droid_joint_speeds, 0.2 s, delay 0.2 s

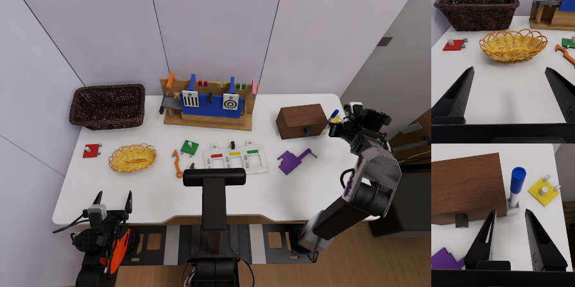R joints -29 96 -57 0 23 -15, 387 -467 131, 80 -1 -60, -3 -100 -2, 36. L joints 0 2 0 3 2 0, 129 334 96, 99 2 -14, 2 -100 1, 94. Camera -113 -1 855, 50 -1 -87, -1 -100 0

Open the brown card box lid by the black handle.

[0.06, -0.15, 1.47, -1.80, 0.27, 0.07, 0.61, 0.00, 0.00, 0.00, 0.00, 0.00, 0.00, 0.00]
